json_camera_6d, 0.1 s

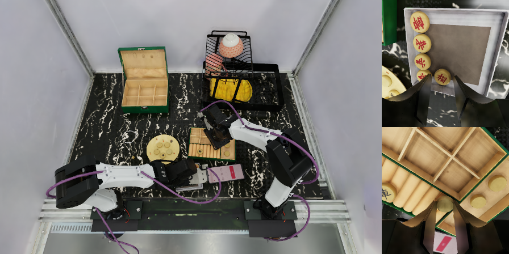R 117 85 1003, -15 24 96, 85 -46 25, 25. L -42 208 951, 38 12 92, 14 97 -19, 32. Camera 950, -1 -51 -86
{"right": {"position": [0.117, 0.085, 1.003], "rotation": [-0.501, -0.855, 0.132, 0.852, -0.460, 0.250], "gripper": 0.025}, "left": {"position": [-0.042, 0.208, 0.951], "rotation": [0.914, -0.199, -0.354, 0.138, 0.972, -0.190], "gripper": 0.032}}

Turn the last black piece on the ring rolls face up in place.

{"right": {"position": [0.116, 0.071, 0.979], "rotation": [-0.498, -0.858, 0.128, 0.853, -0.458, 0.250], "gripper": 0.016}, "left": {"position": [-0.045, 0.205, 0.954], "rotation": [0.916, -0.196, -0.349, 0.135, 0.972, -0.193], "gripper": 0.032}}
